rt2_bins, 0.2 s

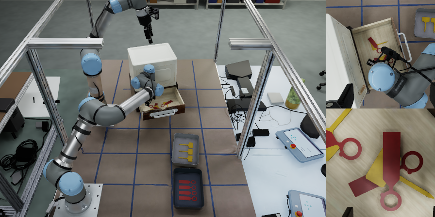R 408 353 159, 0 1 -100, -50 -86 -1, 88. L 426 336 692, 26 0 -97, -1 -100 0, 87. Camera 496 -1158 1490, 0 74 -68, 100 0 0

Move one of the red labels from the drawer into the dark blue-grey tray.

0 128 127 129 128 128 128 0 128 128 128 128 128 128 0
